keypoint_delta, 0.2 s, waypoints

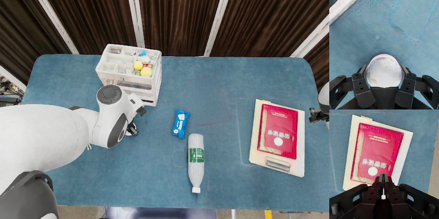R 531 675 234, 0 100 0, 100 0 -2, 1. L -156 836 250, 0 100 0, 69 0 -72, 56. Camera 864, 0 93 37, 100 0 0

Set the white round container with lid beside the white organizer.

R500500500504500500495500500 L500503500472501530527501472
